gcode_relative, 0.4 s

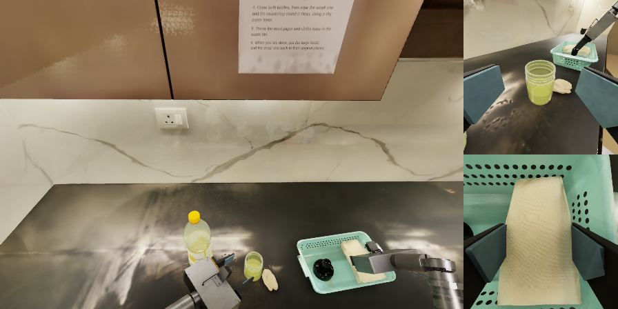R 450 -450 50, 49 7 -87, 15 -99 1, 62. L 388 -21 109, 60 -75 -25, -78 -62 -1, 81. Base. Camera 69 1 794, 79 0 -61, 0 -100 0

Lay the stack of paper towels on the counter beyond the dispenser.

T1 G91 G1 X0.1 Y-0.5 Z23.8 A0.0 B0.0 C0.0 S54.5
T2 G91 G1 X0.0 Y0.0 Z0.0 A0.0 B0.0 C0.0 S80.1
